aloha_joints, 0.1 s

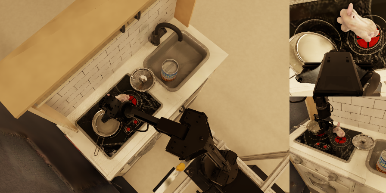R joints 18 30 5 2 56 23, 351 111 46, 0 -2 -100, -12 -99 2, 5. Camera 151 157 836, 22 -20 -96, -70 -71 -1
[0.306, 0.516, 0.087, 0.036, 0.979, 0.397, 0.09]

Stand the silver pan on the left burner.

[0.305, 0.543, 0.078, 0.057, 0.964, 0.399, 0.00]
